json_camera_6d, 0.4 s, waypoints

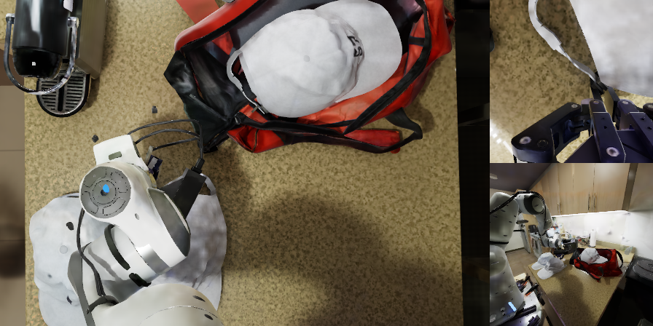R -185 50 1126, 0 3 100, -45 89 -3, 12. Camera 1155, 0 -3 -100
{"arm": {"position": [-0.185, 0.050, 1.126], "rotation": [0.894, 0.447, -0.016, -0.447, 0.894, -0.027], "gripper": 0.012}}

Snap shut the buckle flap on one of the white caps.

{"arm": {"position": [-0.187, 0.048, 1.126], "rotation": [0.891, 0.455, -0.014, -0.455, 0.890, -0.026], "gripper": 0.023}}
